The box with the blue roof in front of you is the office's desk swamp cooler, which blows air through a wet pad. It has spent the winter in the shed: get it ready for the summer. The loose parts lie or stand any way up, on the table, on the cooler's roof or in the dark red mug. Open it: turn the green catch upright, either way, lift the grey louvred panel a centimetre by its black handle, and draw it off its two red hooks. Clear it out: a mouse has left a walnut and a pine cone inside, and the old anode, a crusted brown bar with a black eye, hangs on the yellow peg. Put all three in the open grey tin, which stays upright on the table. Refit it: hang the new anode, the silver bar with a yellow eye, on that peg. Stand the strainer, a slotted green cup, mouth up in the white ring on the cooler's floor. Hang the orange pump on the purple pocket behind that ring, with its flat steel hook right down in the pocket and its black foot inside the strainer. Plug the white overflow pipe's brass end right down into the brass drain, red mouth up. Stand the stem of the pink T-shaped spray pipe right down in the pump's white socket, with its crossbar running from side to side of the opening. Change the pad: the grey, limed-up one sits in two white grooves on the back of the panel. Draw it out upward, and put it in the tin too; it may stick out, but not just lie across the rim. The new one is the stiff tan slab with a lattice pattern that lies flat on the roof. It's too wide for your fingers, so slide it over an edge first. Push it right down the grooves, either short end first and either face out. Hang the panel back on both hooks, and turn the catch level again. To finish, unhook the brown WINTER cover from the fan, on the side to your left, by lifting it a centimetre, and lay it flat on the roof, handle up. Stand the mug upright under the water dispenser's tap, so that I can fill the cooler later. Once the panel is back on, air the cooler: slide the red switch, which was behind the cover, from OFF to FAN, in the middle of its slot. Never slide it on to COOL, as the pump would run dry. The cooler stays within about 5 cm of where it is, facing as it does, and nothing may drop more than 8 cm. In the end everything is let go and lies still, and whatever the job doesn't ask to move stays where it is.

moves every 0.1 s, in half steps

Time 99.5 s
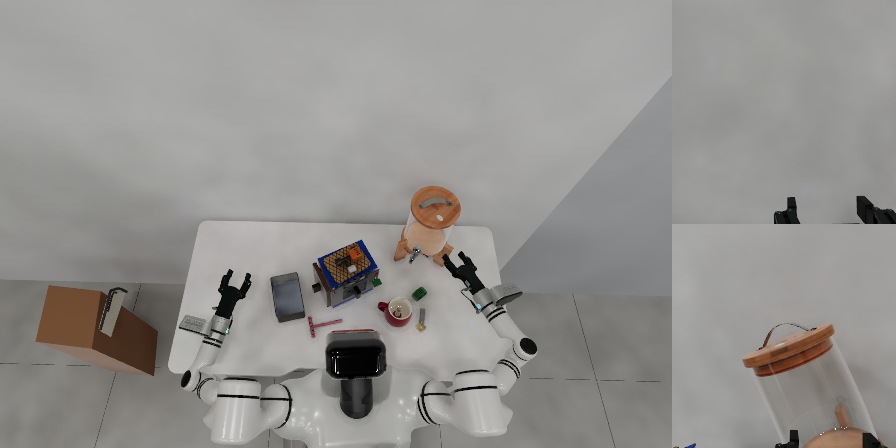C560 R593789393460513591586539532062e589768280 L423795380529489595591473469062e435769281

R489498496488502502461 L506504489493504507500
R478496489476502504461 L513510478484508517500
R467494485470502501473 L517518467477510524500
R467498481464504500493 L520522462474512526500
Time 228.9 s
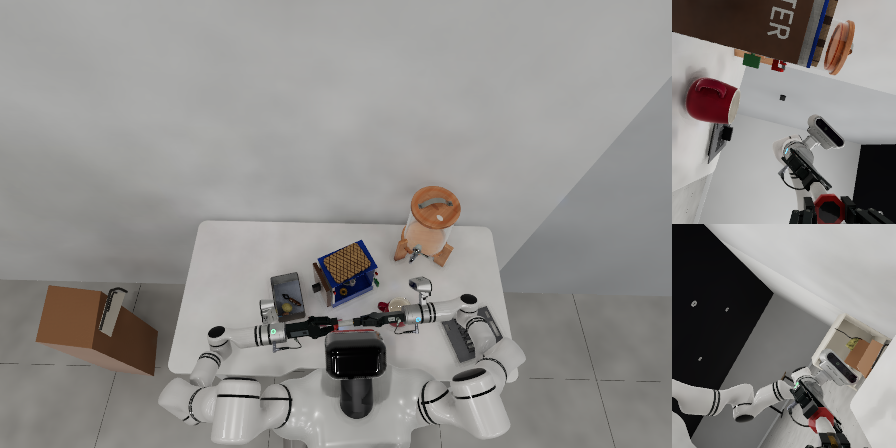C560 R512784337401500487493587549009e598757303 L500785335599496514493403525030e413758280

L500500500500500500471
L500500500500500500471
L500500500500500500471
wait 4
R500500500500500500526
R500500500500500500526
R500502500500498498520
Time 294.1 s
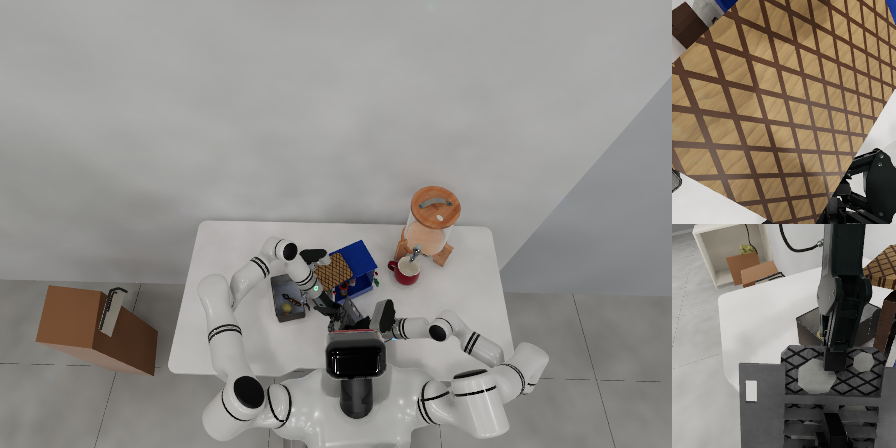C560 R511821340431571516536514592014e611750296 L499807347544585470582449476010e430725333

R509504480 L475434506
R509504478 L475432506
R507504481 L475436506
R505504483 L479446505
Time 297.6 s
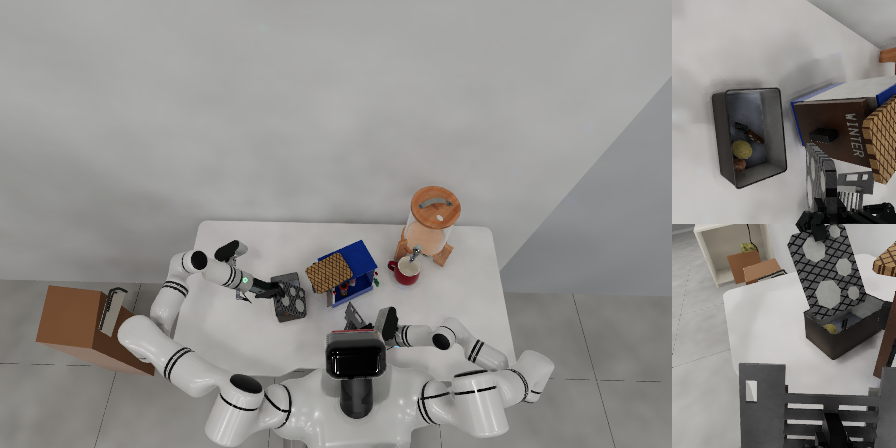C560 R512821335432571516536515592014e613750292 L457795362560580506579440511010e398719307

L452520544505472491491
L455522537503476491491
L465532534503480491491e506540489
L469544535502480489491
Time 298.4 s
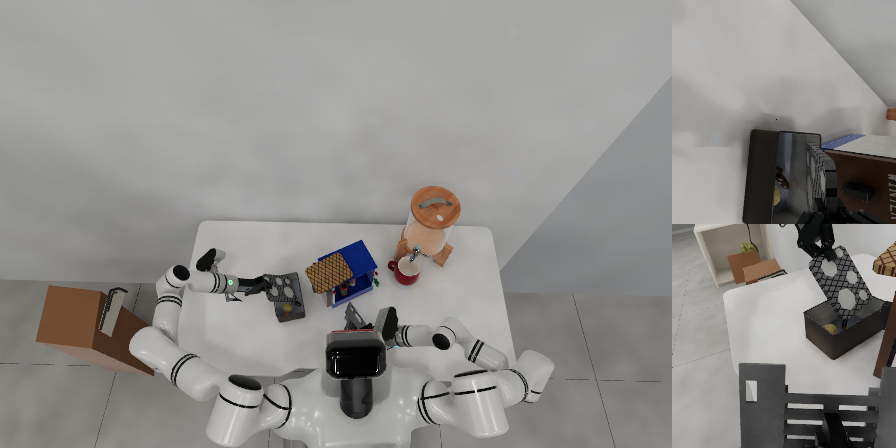C560 R512821335432571516536515592014e613750292 L445811373563574523570433525010e401731304

L504534497
L504526499
L500530502
L502530500
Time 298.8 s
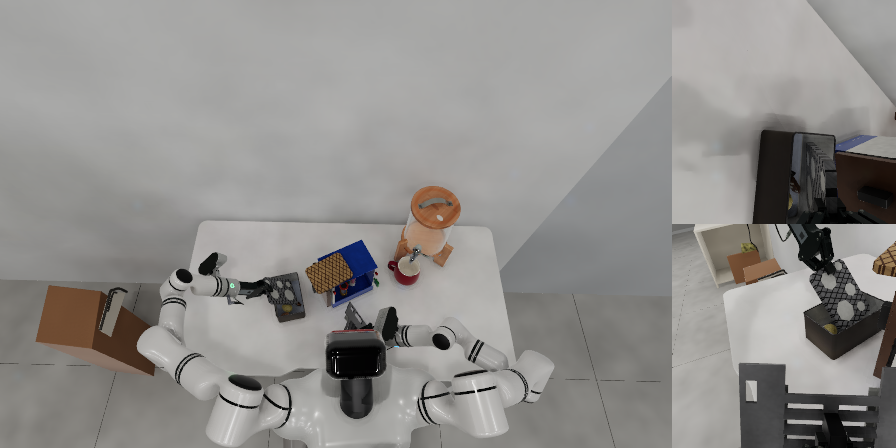C560 R512821335432571516536515592014e613750292 L445816373563574523570433525010e403735306

L504518499
L502516500
L502518500
L502518498
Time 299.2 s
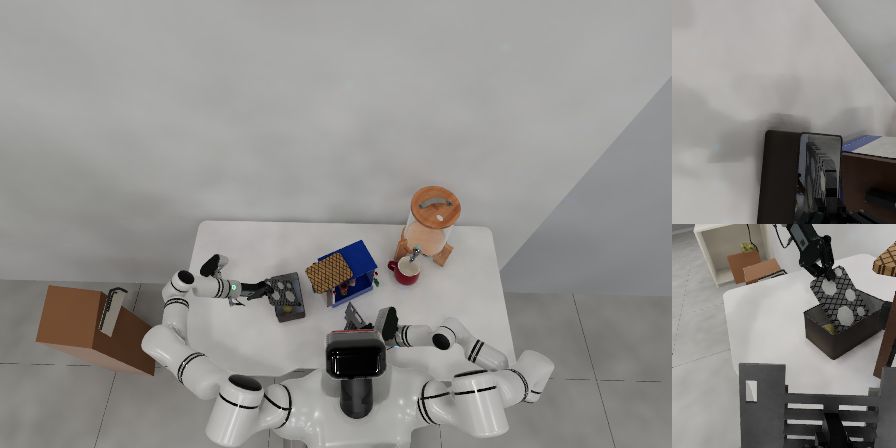C560 R512821335432571516536515592014e613750292 L446819373563574523570433525010e405737307

L502518498
L502518500
L502516500
L500510498
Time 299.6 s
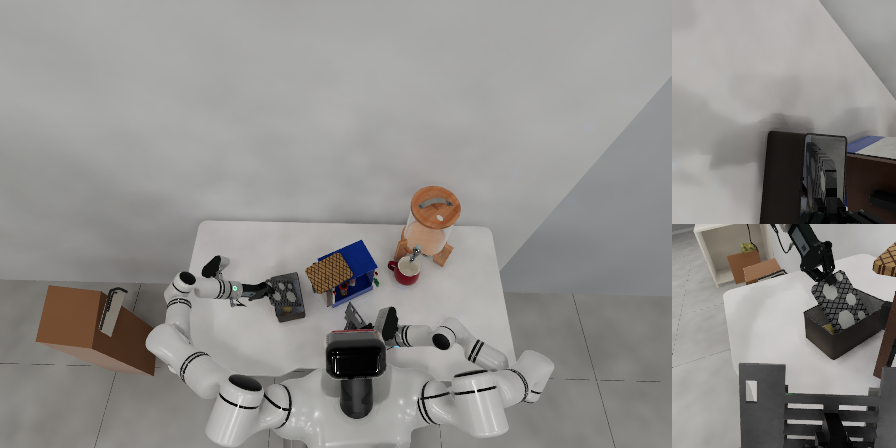C560 R512821335432571516536515592014e613750292 L446822373563574523569432525010e406738308

L497508496
L497508496
L497508496
L497506496
L497506496
L497506496
L497506496
L497506496
L495504497
L497504496
L497504496
L495504497
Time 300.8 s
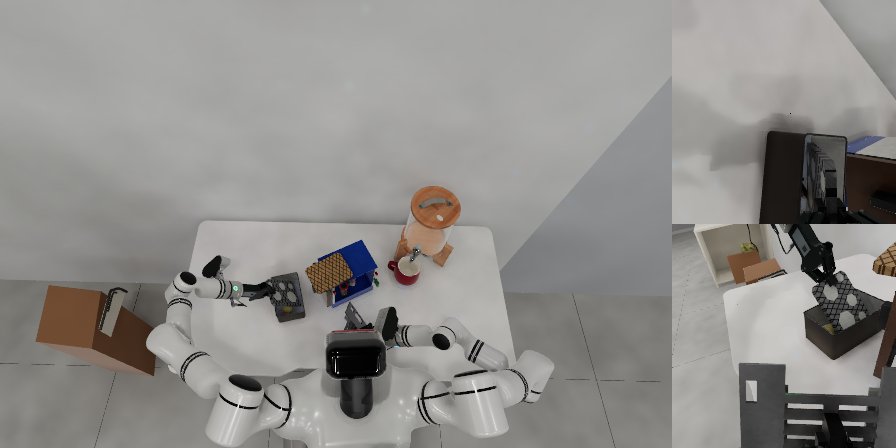C560 R512821335432571516536515592014e613750292 L446822373563574523569433525010e406738308

L495504497
L497504496
L497502496
L497502496
L497502496498500500521
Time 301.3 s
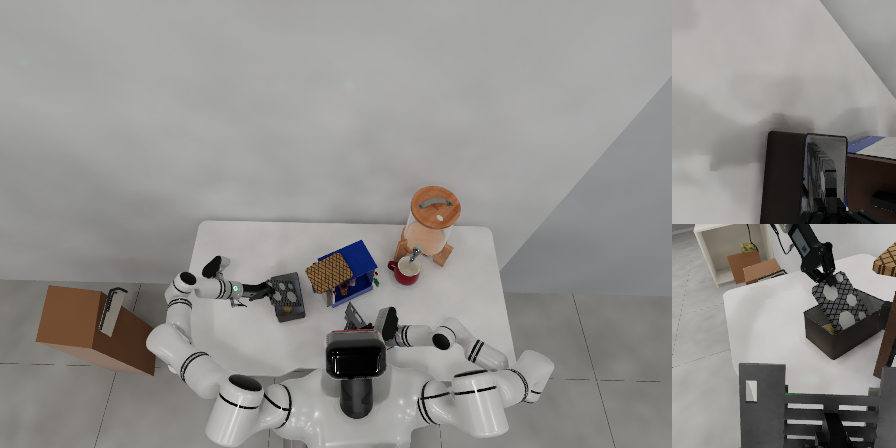C560 R512821335432571516536515592014e613750292 L446822373563574523570433526012e406738308

L497502496498500500521
L503496504500500498516
L509490509
L507492507
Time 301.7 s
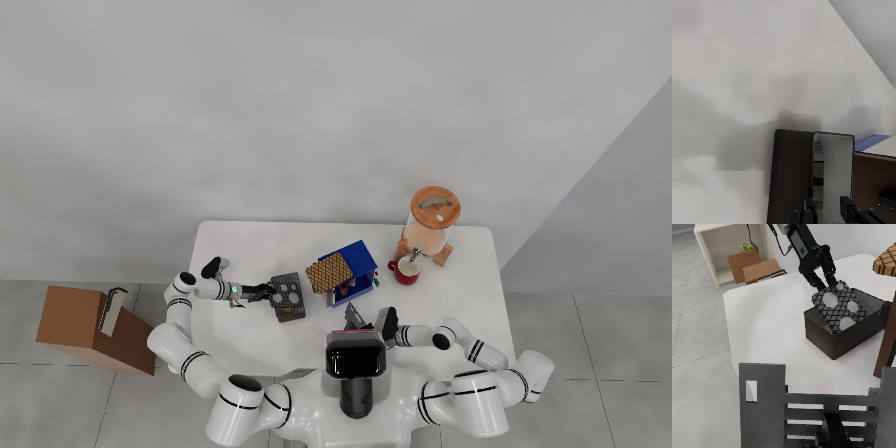C560 R512821335432571516536515592014e613750292 L445823372562575522570434526029e407738308

L505494503
L502496502
hold
hold
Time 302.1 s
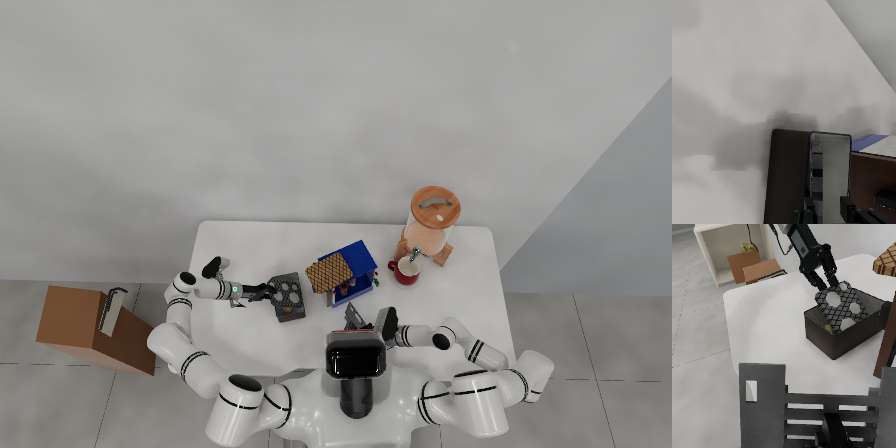C560 R512821335432571516536515592014e613750292 L446823372563574522570433526029e406738307

L485472494504498497500
L472444488505498493500
L488440486510492484500
L516448487514488475500
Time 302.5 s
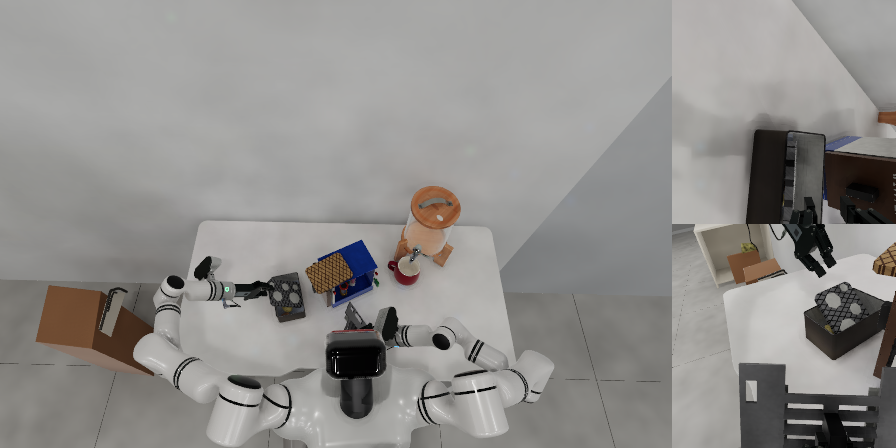C560 R512821335432571516536515592014e613750292 L445812371569567529563426523029e401737300

L532460485515486469500
L531468489516484471500
L537472490515482469500
L539476492517482469500
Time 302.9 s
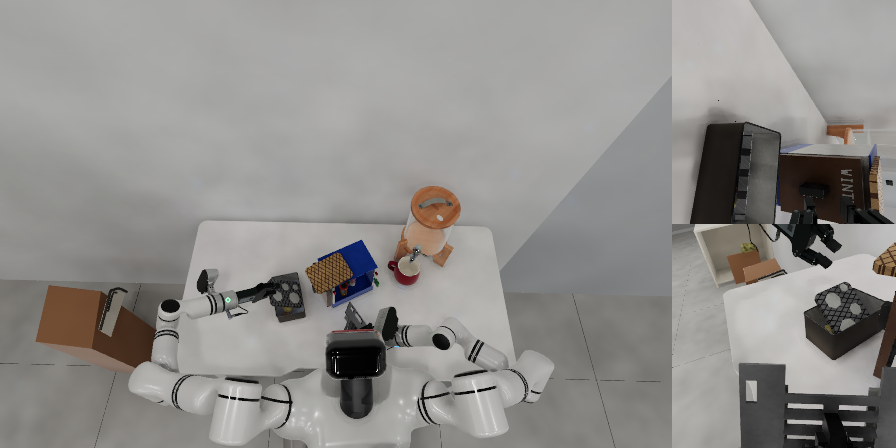C560 R512821335432571516536515592014e613750292 L453804370577546544543411518029e401744287

L541482491515484469500
L545482493515484469500
L550482494515484469500
L552486494515484467500
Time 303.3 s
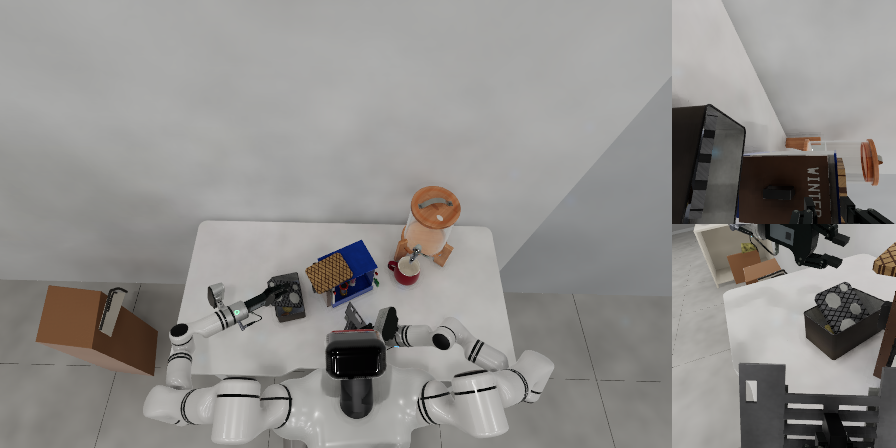C560 R512821335432571516536515592014e613750292 L462800369579523557522403509029e409754278

L556484493513488470500
L553484492510490472500
L543484493510492476500
L535492501506496485500
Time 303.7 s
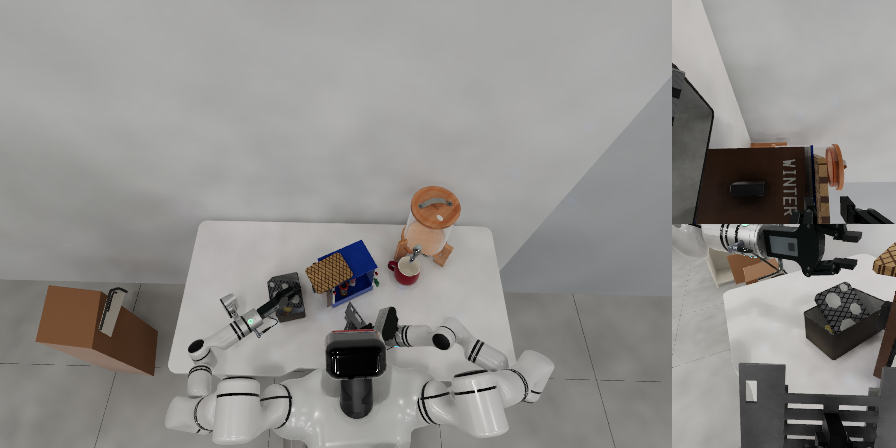C560 R512821335432571516536515592014e613750292 L471797368578504562504400502029e418762274

L529496505501498492500
L524496508501498496500
L519498505
L517500503501500496500
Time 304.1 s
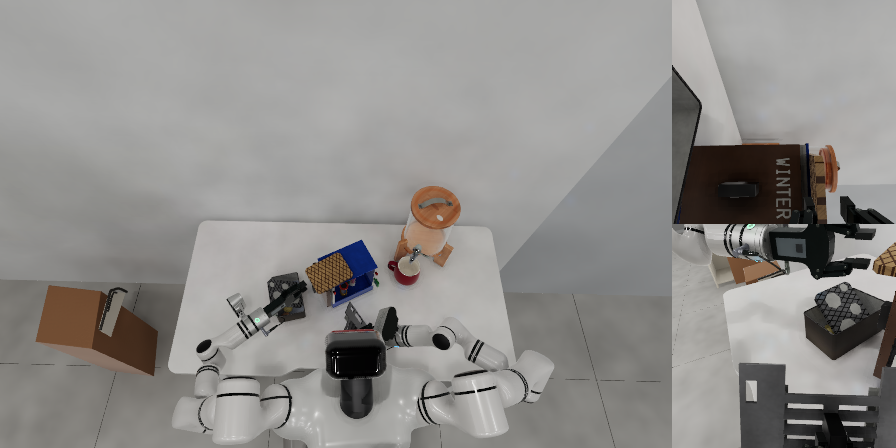C560 R512821335432571516536515592014e613750292 L476795369577501563501400500029e421763274

L517500503
L517498505
L515498506502500498500
L512502502
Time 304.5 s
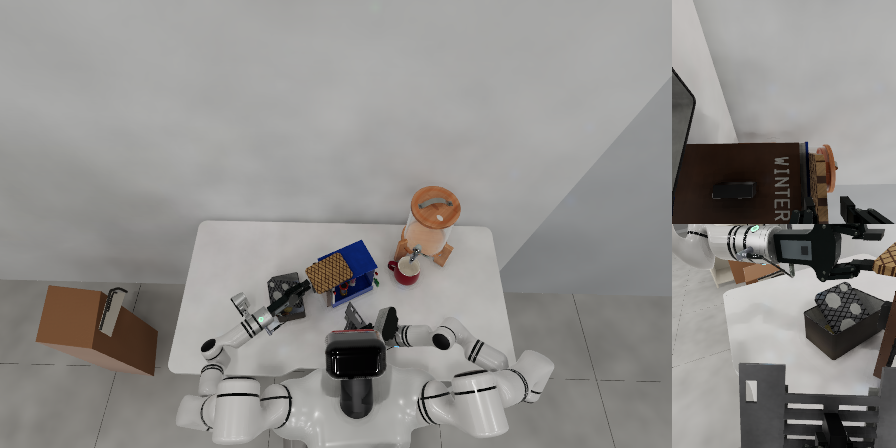C560 R512821335432571516536515592014e613750292 L478795370577499563499400500029e422764275

L506500499
hold
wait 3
L509502505500500500494
L514502510500502500494
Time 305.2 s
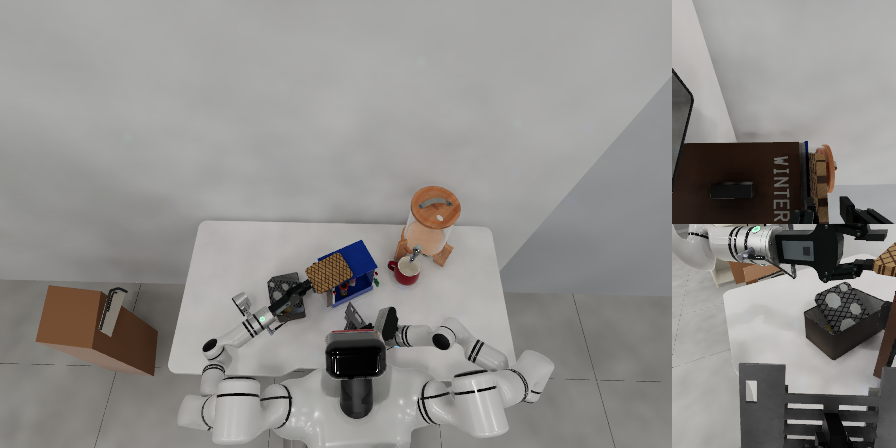C560 R512821335432571516536515592014e613750292 L479795371577498563499400499026e423765276

L518500511
L511500508
L511502506
L511502508
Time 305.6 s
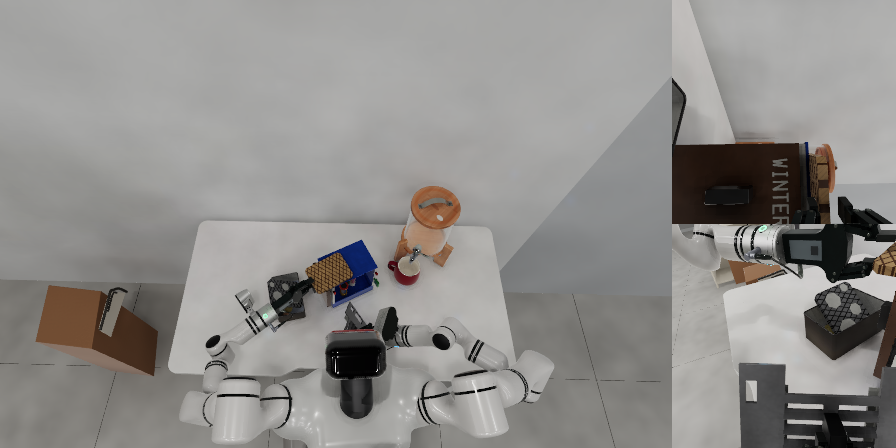C560 R512821335432571516536515592014e613750292 L482795373578498563499400499024e424765278

L513502508
L516502510
L511502506
L506500501
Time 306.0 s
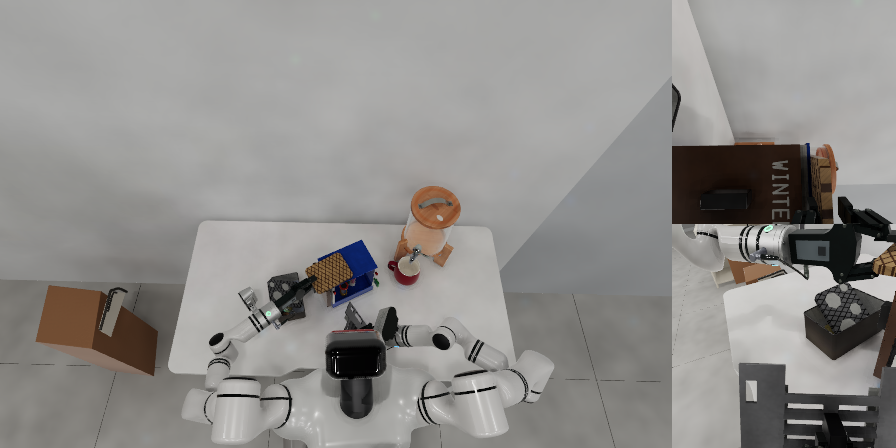C560 R512821335432571516536515592014e613750292 L483795374578498563499400499024e425765279

hold
hold
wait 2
L500502500500500500476
L500502500500500500476
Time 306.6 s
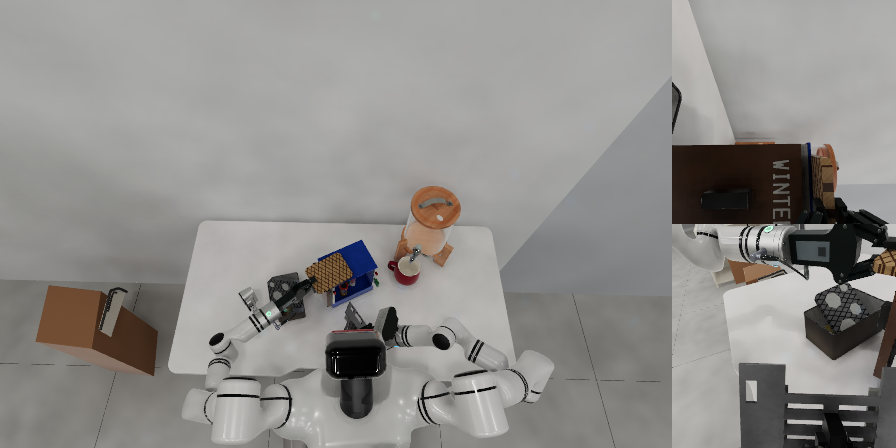C560 R512821335432571516536515592014e613750292 L484795374578499563499400499011e425765279

L500500500500500500488
L502498500500500500491
L500498500500500500491
L500500500500500500491
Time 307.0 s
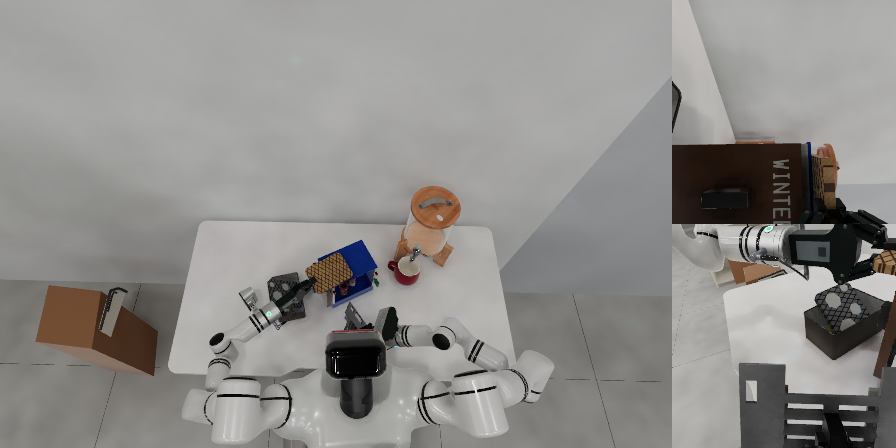C560 R512821335432571516536515592014e613750291 L484795374578499563499400499010e424765278

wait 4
R522492509509508503490 L488476486501502504491
R541484518519514505490 L475454472501504508491
R536492512512512502490 L476472479501502508491
R528490524516514501490 L499486484499508518491
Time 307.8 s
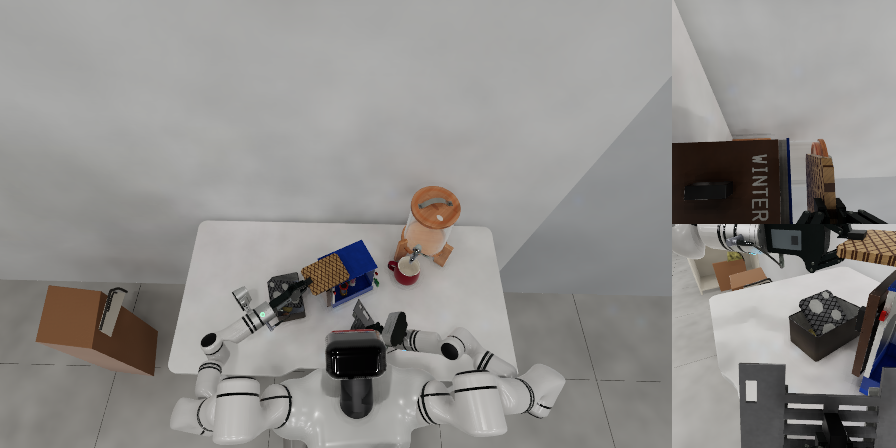C560 R518819338432568527542506590014e615749283 L482789370580502560503400499010e419762273

R529480542529518503490 L522480482501514530491
R525478555533522507490 L520472483506518536491
R518480560532522507490 L512482484506518536491
R509482557529518505490 L510480486508520535491
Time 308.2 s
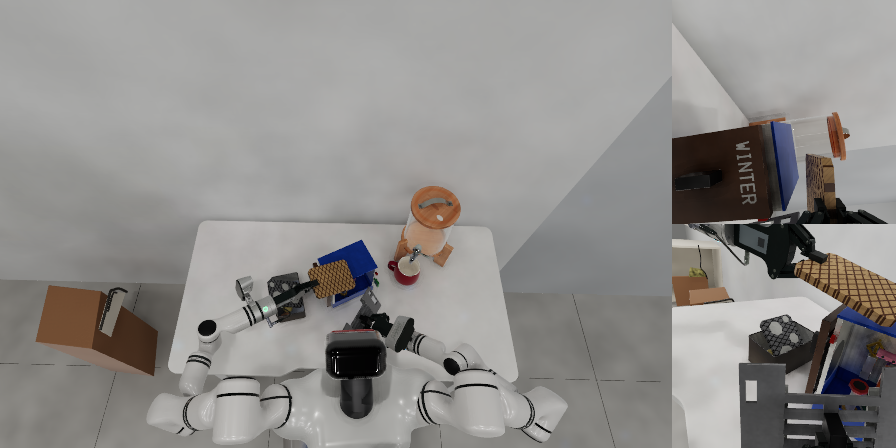C560 R522815349435556551554488583014e613751272 L486784367584519550525403495010e408754275

R506484552525516504490 L510480488507522533491
R501490530513510504490 L509482491507522533491
R500496510 L509482493509522533491
L507484493509522533491
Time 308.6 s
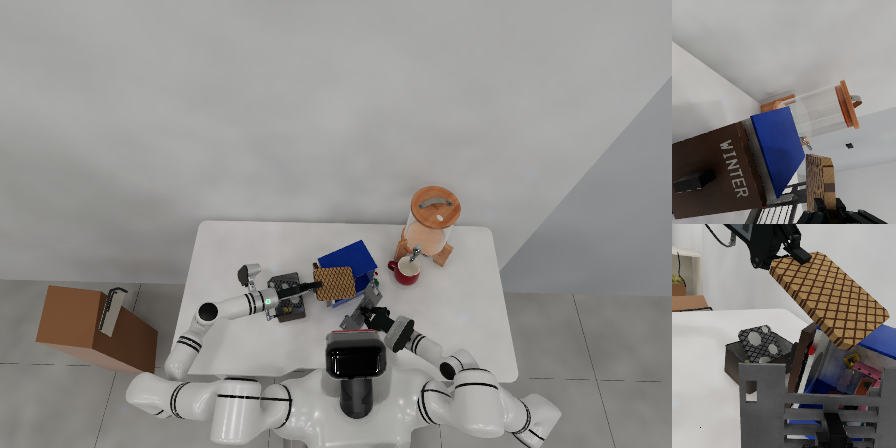C560 R522813354437551558559482579014e610754269 L488780364585536538544411486010e399742284

L505484493509522533491
L507484495511524533491
L508484497511524533491
L509486494511524533491
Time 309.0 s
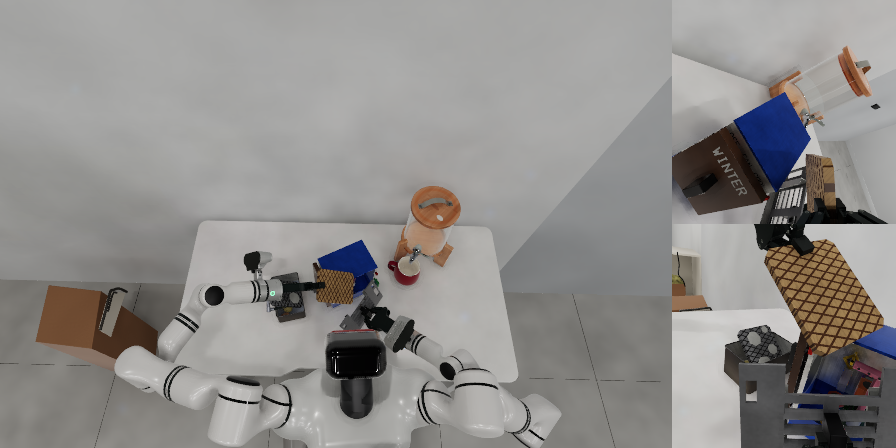C560 R522813354437551559559482579014e610754269 L490777362580553527559424473010e396729295

L510486496511524531491
L512486496509522531491
L512486498509522533491
L516486499511524533491
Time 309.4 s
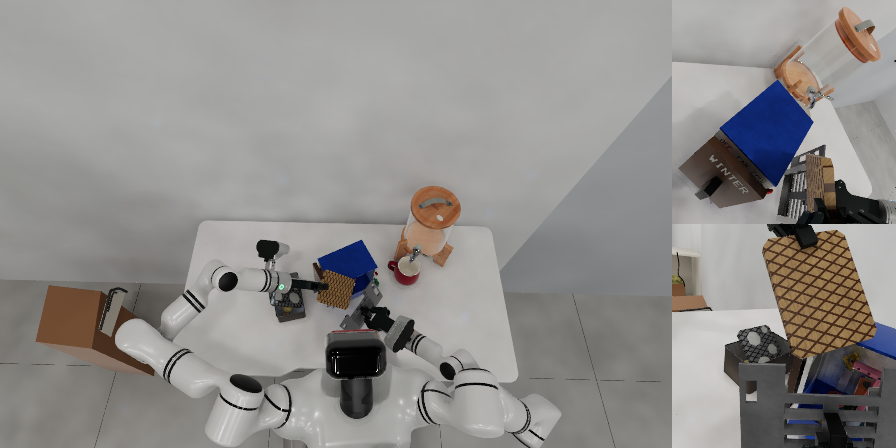C560 R522813354437551559559482579014e610754269 L492775361570569518569440459010e398717308

L518488501511522533491e537452565
L521488503509522533491
L524490500507522533491
L531488503507520531491
